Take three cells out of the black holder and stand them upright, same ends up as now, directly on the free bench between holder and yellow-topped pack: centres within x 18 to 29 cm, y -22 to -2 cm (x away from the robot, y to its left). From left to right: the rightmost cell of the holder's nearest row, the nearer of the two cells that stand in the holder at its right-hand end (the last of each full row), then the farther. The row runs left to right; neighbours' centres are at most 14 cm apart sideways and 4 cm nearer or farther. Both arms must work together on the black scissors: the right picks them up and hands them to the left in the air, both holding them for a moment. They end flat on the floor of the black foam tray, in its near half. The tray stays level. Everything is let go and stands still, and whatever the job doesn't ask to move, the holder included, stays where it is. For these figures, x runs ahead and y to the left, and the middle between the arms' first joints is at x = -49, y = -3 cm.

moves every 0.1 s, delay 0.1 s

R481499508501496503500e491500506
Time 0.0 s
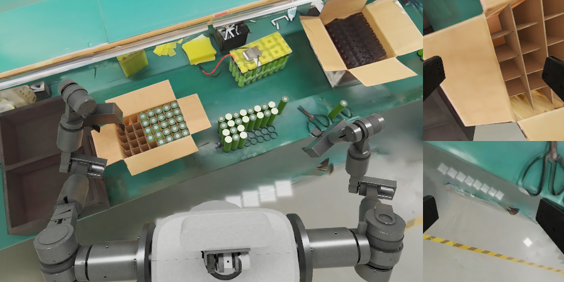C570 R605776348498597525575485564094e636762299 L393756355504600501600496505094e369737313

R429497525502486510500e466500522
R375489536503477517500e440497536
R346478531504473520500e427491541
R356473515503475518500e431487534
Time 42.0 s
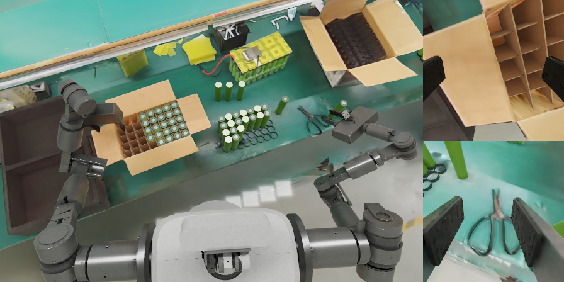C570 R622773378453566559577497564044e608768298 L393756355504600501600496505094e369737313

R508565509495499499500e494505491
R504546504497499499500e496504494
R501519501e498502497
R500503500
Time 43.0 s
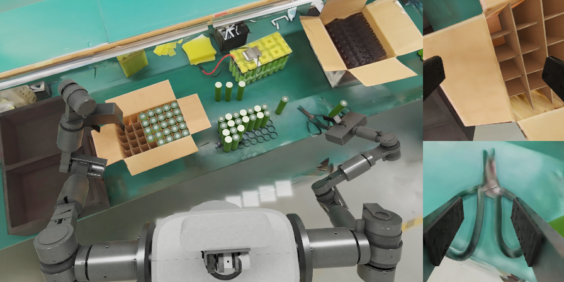C570 R626799383454570555576500565044e606770294 L393756355504600501600496505094e369737313

R500506500
R500505500
R500504501
R500504501
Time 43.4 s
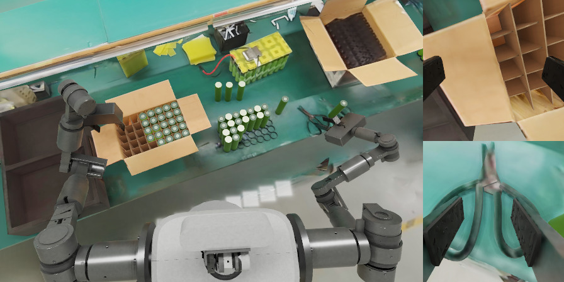C570 R626802383454570555576500565044e606770293 L393756355504600501600496505094e369737313

R500504500
R500504500
R500503500
R500502500
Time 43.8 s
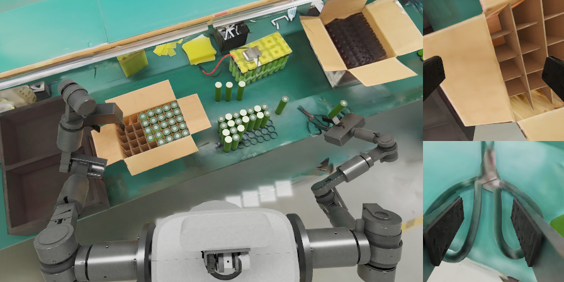C570 R626803383454570555576499565044e606771293 L393756355504600501600496505094e369737313

R500502500
R500503500
R499503500
R500502500
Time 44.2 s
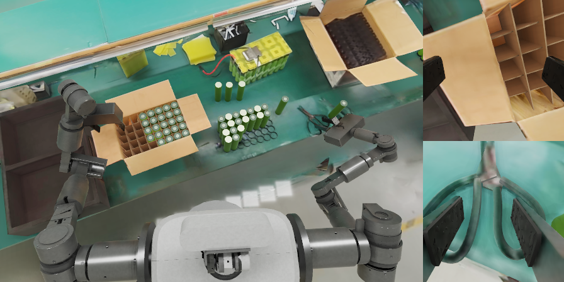C570 R626804383454570555576499565044e606771293 L393756355504600501600496505094e369737313

R500502500
R500502500
R500503500
R500503500
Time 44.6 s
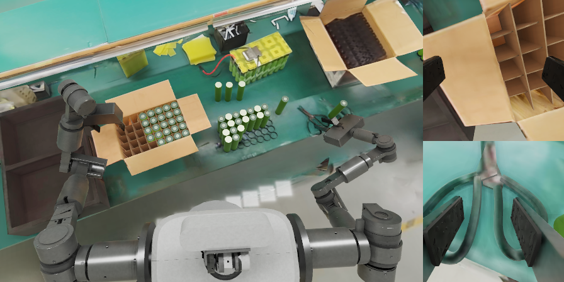C570 R626805383454570555576499565044e606771292 L393756355504600501600496505094e369737313

R500502500
R500501500
hold
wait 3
R500500500499501500460
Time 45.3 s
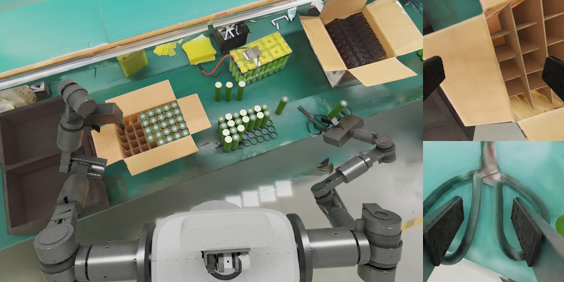C570 R626806383454570555576500565044e606771292 L393756355504600501600496505094e369737313

R500500501499501500460
R500500501500500500467
R500501500500500500467
R500500500500500500467
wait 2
R498495498
R496490496
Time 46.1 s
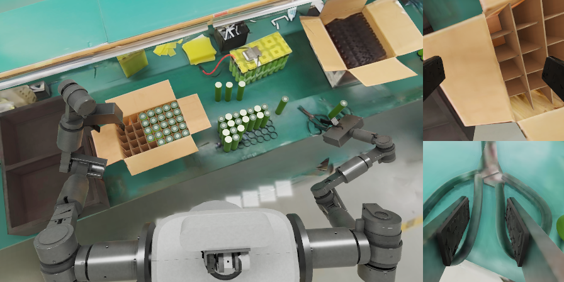C570 R626806383454570555576500565033e605771292 L393756355504600501600496505094e369737313

R495487496
R495487497
R496489497
R498494498
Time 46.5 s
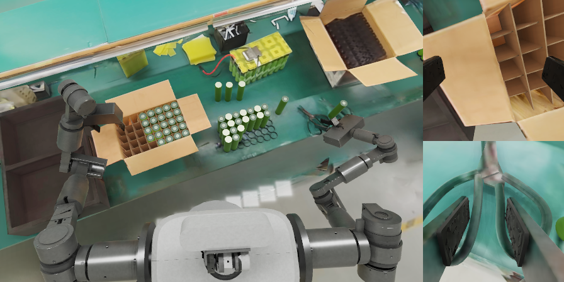C570 R624802381454570554577500564033e604771292 L393756355504600501600496505094e369737313

R499498500
hold
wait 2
R497487498e502500500
R490458490502498502490e509499501
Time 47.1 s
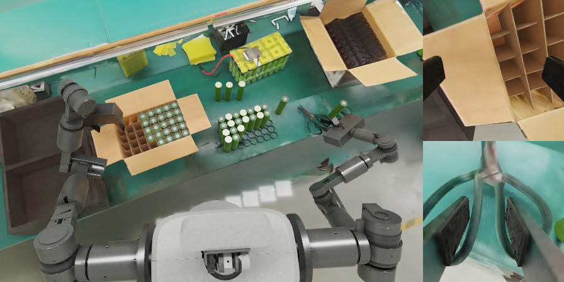C570 R623800381454570554576501564033e605771293 L393756355504600501600496505094e369737313

R479433477503494502490e516498502
R470429463501491500490e519498503
R470446458499491498490e517498502
R480469469499494497490e512498501
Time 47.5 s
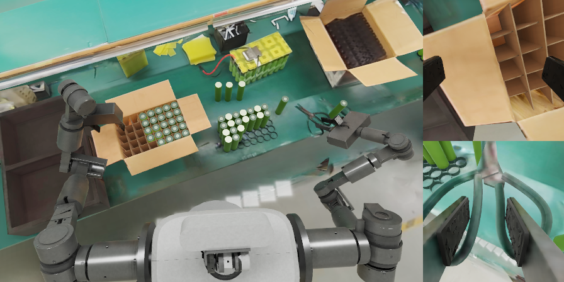C570 R613774369447568551570502571033e609770293 L393756355504600501600496505094e369737313

R492489488500497498490e505499500
R499498498
hold
hold
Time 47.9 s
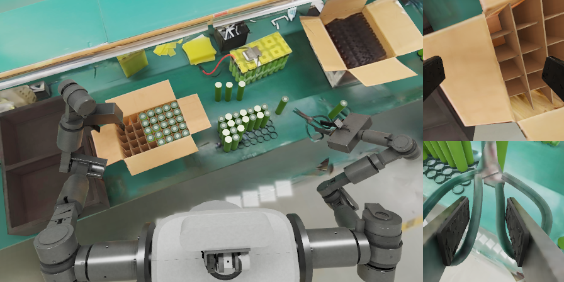C570 R610768364447569549568500574033e612770294 L393756355504600501600496505094e369737313

hold
R486499506500498502490e493498504
R449494523500491506490e475494516
R402484539501482510490e453486528
R361471544503476511490e434477535
R332459534503471510490e423467535
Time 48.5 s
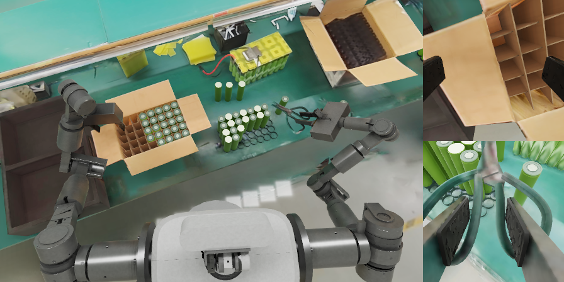C570 R580764374432563538553505585033e599766301 L393756355504600501600496505094e369737313

R395472515502482505490e453478521
R393468502503481503490e453474517
R351458490503474501490e437461518
R400469488503483500490e457473511
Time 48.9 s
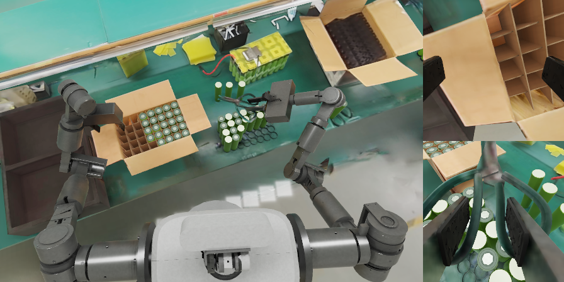C570 R523750379419557513520506598033e574754310 L393756355504600501600496505094e369737313

R421476480503486498490e465476505
R409476473503484497490e461472504
R432481476503488498490e470479501
R474493490502495499490e488491500
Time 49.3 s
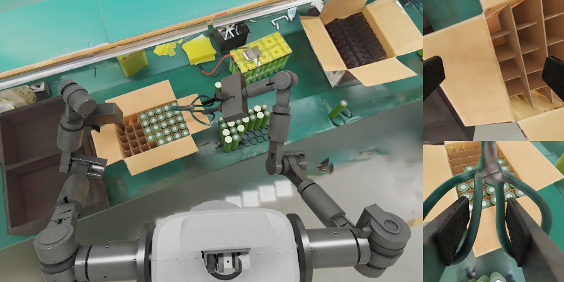C570 R485738369419558497497501600033e557743313 L393756355504600501600496505094e369737313

R496499498
hold
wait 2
L503499501500502500500e501499501
L512498505501508498500e503497504
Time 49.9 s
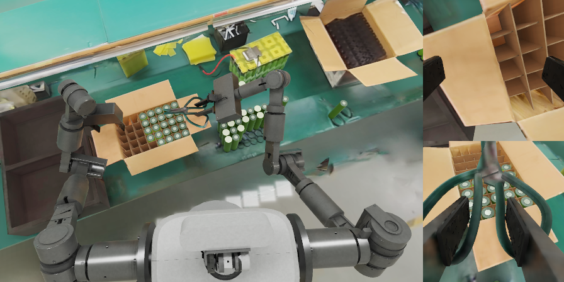C570 R481738367419559495494500600033e554741313 L393756355504600501600496505094e369737314

L524495510502516497500e506494507
L535493513504522496500e510491510
L545490515505528495500e512488512
L551488514505532494500e514485514
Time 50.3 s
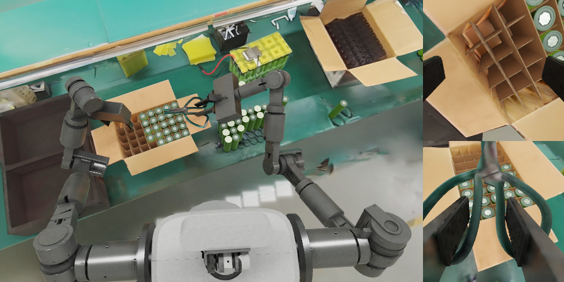C570 R481738367419559495494500600033e554741313 L405754360509600503597492477094e372734317

L557485512506535494500e516483515
L560484509507536494500e517482515
L562483507508537494500e518482514
L561483503508536494500e518481514
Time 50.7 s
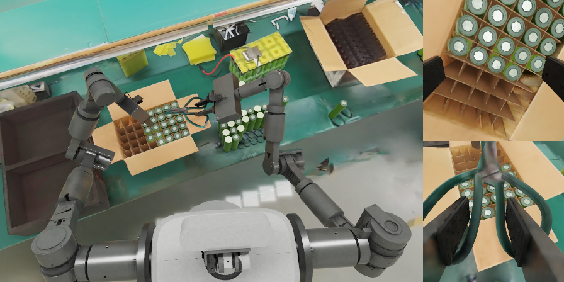C570 R481738367419559495494500600033e554741313 L429748365521598505570489429094e378727323

L558484500508534494500e517481512
L551485497508531495500e515482511
L545486495507527496500e514484509
L537489495505521497500e512486507
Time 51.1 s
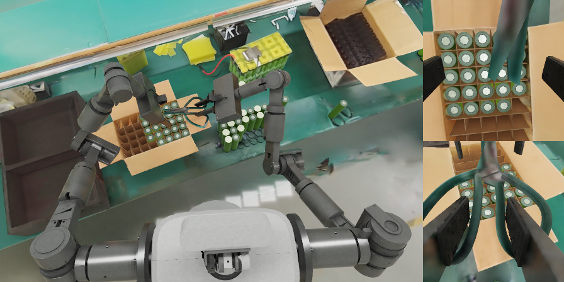C570 R481738367419559495494500600033e554741313 L453742366530595504526495404094e385720328

L527492496504515497500e508490505
L515495497503509498500e504495502
L505499499501503500500e502498501
hold
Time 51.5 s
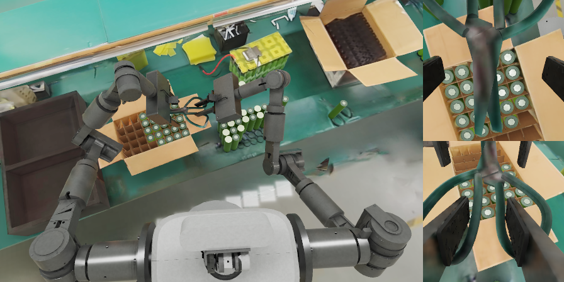C570 R481738367419559495494500600033e554741313 L462739364534594502507500400094e388716330

hold
hold
hold
L500499501500500500460
L499499502500500500460
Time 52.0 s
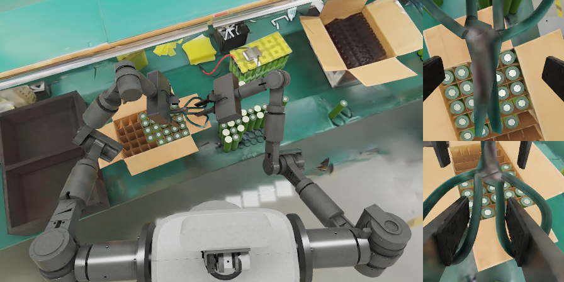C570 R481738367419559495494500600033e554741313 L463739364534594502507500400094e388716330

L499499502500500500460
L499499502500500500460
L499499502500500500460
L499499502500501500473e506505499
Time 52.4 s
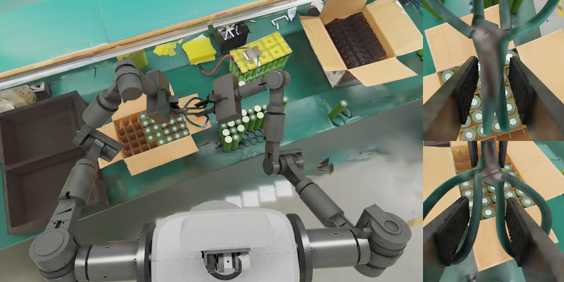C570 R481738366419559495493500600033e554741313 L462739365534594502507500400026e389715331

L499499502500500500478e507506499
L500499502500500500478
L500500501500500500478
hold
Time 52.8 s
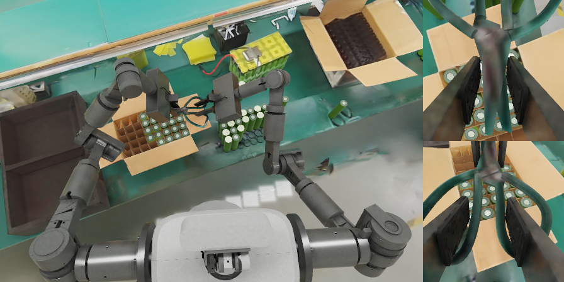C570 R481737367419559495494500600033e554741313 L462739366534594502507500400023e390716331

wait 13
R500499500500500500514
R500500500500500500513
R500500500500500500507
hold
hold
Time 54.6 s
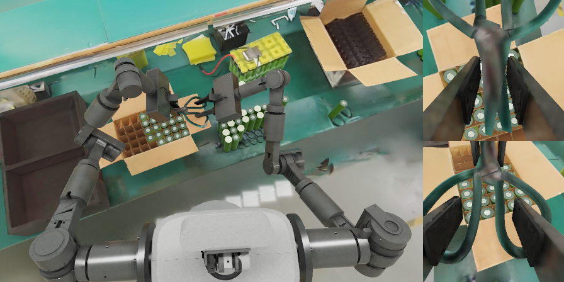C570 R481738367419559495494500600046e554741313 L462739366534594502507500400023e390716331

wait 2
R505496500
R509493500
R511492501
R512492501e519501511
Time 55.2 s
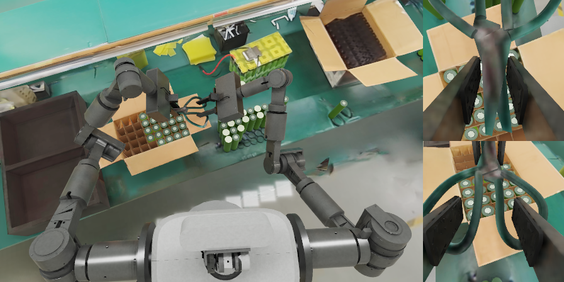C570 R483737367419559495494500600046e555741314 L462739366534594502507500400023e390716331

R512492501e522502512
R512492501
R512492501
R511492501
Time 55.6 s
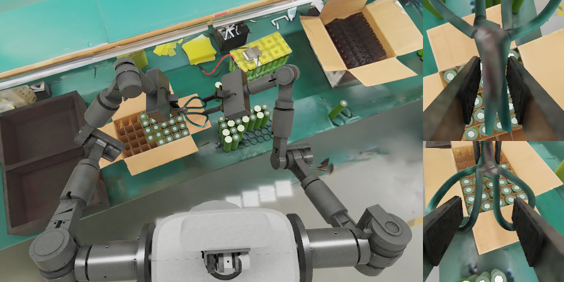C570 R489733368419559495494500600046e562741318 L462739366534594502507500400023e390716331

R507495500e514500507
R503498500e512502505
hold
hold
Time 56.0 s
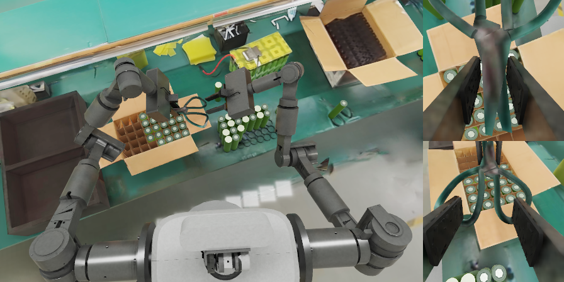C570 R491731368419559495494501600046e565740320 L462739366534594502507500400023e390716330

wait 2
L495502500499500499490e497502499
L483506501498499498490e488508495
L466512502496499497490e478516490
L449518502494498496490e469522485
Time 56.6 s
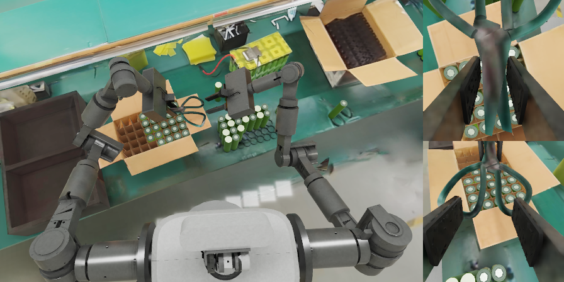C570 R491731368419559495494501600046e565740320 L457739367536593501507499400023e386718329

L434523499494497496490e460527478
L420526494494496495490e453530471
L410528488494495495490e448530463
L403528480496495495490e446528457
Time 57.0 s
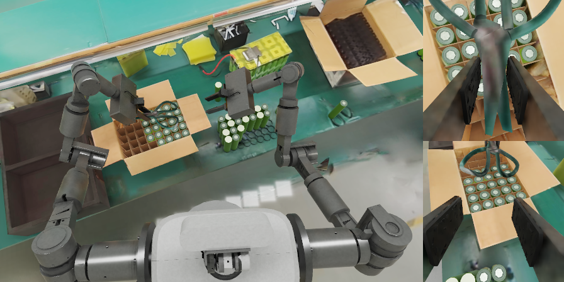C570 R491731368419559495494501600046e565740320 L427749365543590495510489401023e369729318

L399525472498495495490e446525450
L396520463499495497490e446519446
L399514457501496499490e450512445
L404507452503497500490e453506445
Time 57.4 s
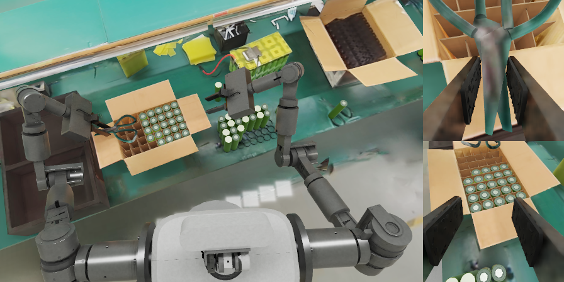C570 R491731368419559495494500600046e565740320 L390758353549587495515486402023e350739299

L413500450504498502490e458500447
L422494450504498504490e463494451
L432489452505499505490e468491456
L445486458505501505490e474489463
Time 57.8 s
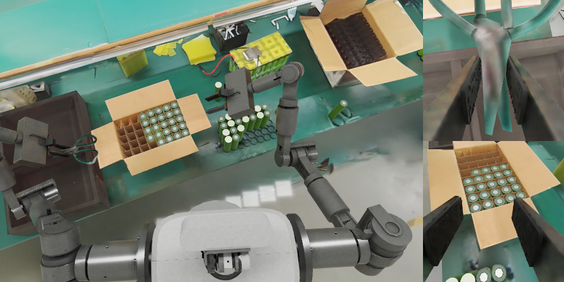C570 R491731368419559495494500600046e565740320 L349757329546589503518494402023e331739275

L458486466503501505490e480488472
L470488475502501504490e486490480
L483493485e492494488
L494498495e497498495
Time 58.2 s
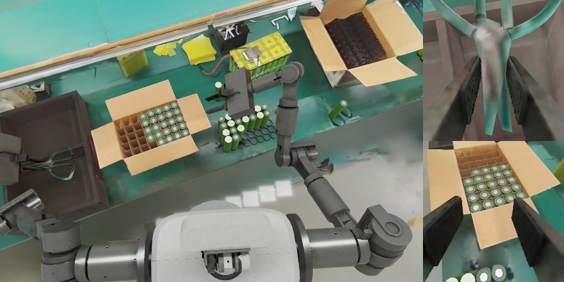C570 R491731368419559495494500600046e565740320 L333752315540591507516500401023e324735263

hold
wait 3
L500510501501499500490e503507496
L498536502502496498490e511524485
L492568498501493496490e521540471
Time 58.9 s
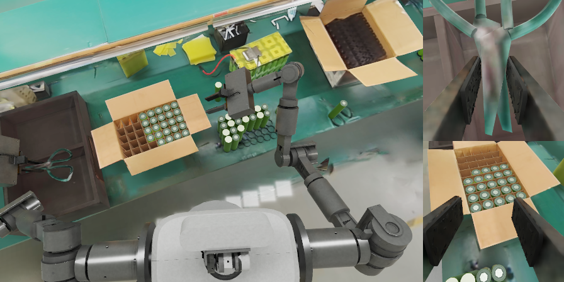C570 R491731368419559495494500600046e565740320 L332756315540591508517501402023e325738260

L485590485500490497490e528547459
L480595470499489501490e530545450
L480584460497491503490e527534453
L486556466496494502490e518520467
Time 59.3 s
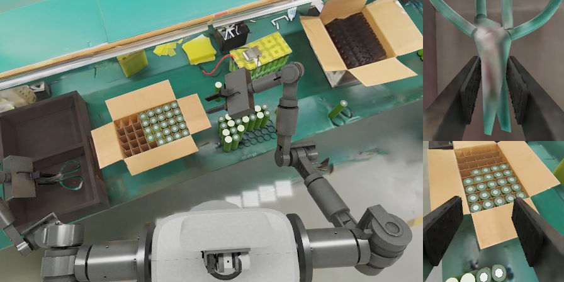C570 R491731368419559495494500600046e565740320 L326787310541590515529503404023e334754246

L495521485498498501490e507507488
L499503497
L493507496e501501496
L498502499
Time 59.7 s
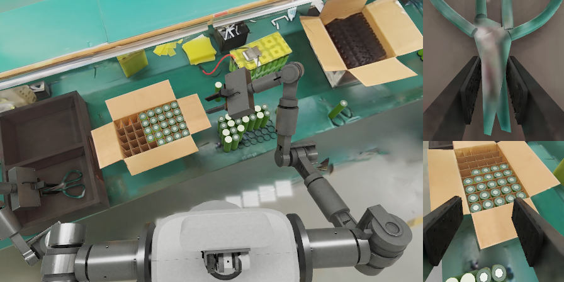C570 R491731368419559495494500600046e565740320 L324800302539591514533500406023e339759238

hold
hold
L500500499500500500525
L500501499500500500525
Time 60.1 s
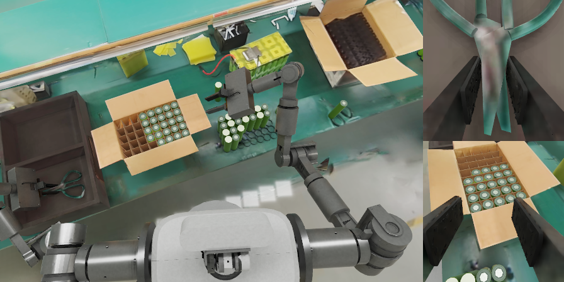C570 R491731368419559495494500600046e565740320 L323801302538591514534501406023e339759238

L500500500500500500515
hold
hold
hold
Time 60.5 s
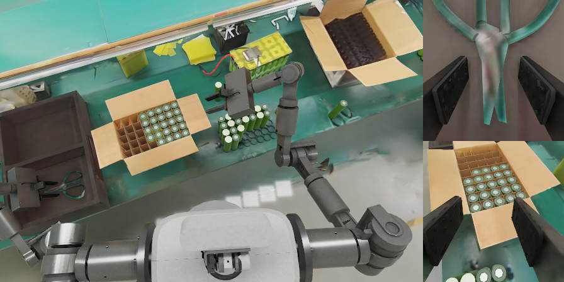C570 R491731368419559495494500600046e565740320 L323801302538591514534501406047e338758238

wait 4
L500488503e496496504
L500459507500499498500e486486513
L500430507e477475521
L500418502e473469522
L498425496501501502500e476469519
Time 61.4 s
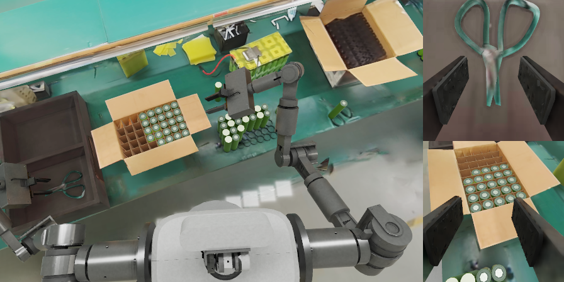C570 R491731368419559495494500600046e565740320 L323781302541590513535498406047e333752243

L498453494e485479512
L498482497e494491504
L500496499
hold
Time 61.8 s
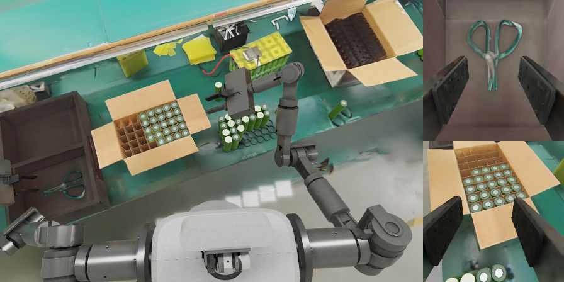C570 R491731368419559495494500600046e565740320 L322764301538591514534500406047e327744247

hold
hold
hold
hold
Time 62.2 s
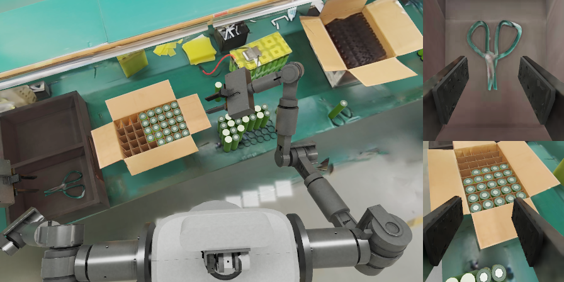C570 R491731368419559495494500600046e565740320 L322764301538591514534500406047e327744247

hold
hold
hold
hold
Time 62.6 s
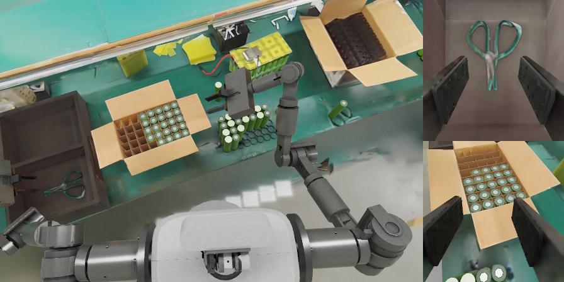C570 R491731368419559495494500600046e565740320 L322764301538591514534500406047e327744247

hold
hold
hold
hold
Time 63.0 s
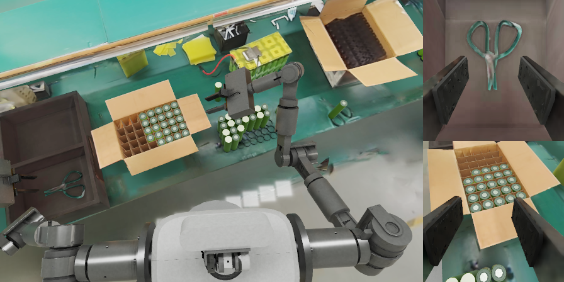C570 R491731368419559495494500600046e565740320 L322764301538591514534500406047e327744247

done
